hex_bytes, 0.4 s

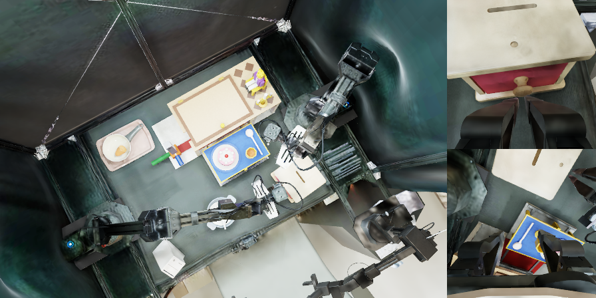R 220 1237 170, -17 98 10, -52 -1 -85, 52. L 217 1379 21, 63 71 31, 44 0 -90, 5. Camera 1459, 0 99 14, 100 0 0

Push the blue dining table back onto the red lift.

80281881C83C7D881285F7057525B078373E8CFEC9
